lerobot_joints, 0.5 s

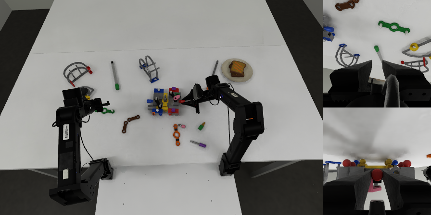R joints 6 104 67 -34 -57 -67, 343 -107 45, 6 87 -49, -100 7 0, 20. L joints 11 60 65 -57 14 0, 271 305 173, 64 -14 -76, -2 98 -19, 21. Camera -170 9 908, 49 0 -87, -3 -100 -2
{"right_j1.pos": 6.4, "right_j2.pos": 103.9, "right_j3.pos": 67.3, "right_j4.pos": -34.4, "right_j5.pos": -57.3, "right_j6.pos": -67.1, "right_grip.pos": 23, "left_j1.pos": 11.2, "left_j2.pos": 60.3, "left_j3.pos": 65.4, "left_j4.pos": -57.2, "left_j5.pos": 13.7, "left_j6.pos": -0.4, "left_grip.pos": 24}

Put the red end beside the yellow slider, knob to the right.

{"right_j1.pos": 7.4, "right_j2.pos": 105.1, "right_j3.pos": 65.8, "right_j4.pos": -29.8, "right_j5.pos": -56.4, "right_j6.pos": -64.7, "right_grip.pos": 0, "left_j1.pos": 11.2, "left_j2.pos": 60.3, "left_j3.pos": 65.4, "left_j4.pos": -57.2, "left_j5.pos": 13.7, "left_j6.pos": -0.4, "left_grip.pos": 24}
